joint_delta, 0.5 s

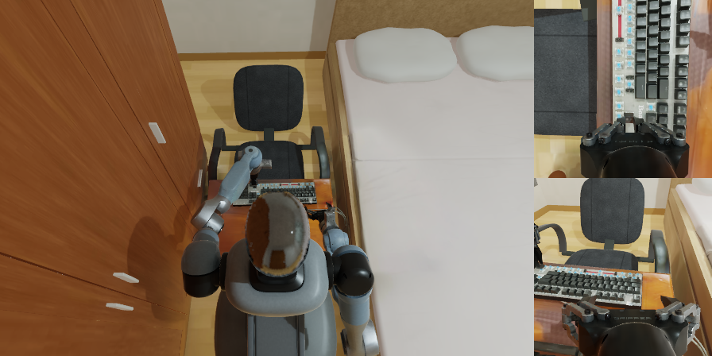R joints -89 80 30 116 6 -31 -5, 410 -205 140, 79 13 -60, 15 -99 -2, 104. L joints 14 -83 11 -52 56 28 82, 555 93 55, 1 0 -100, -100 -2 -1, 14. Camera -166 15 1526, 46 1 -89, -1 -100 -1

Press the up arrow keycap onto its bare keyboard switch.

L488514544506450514479495
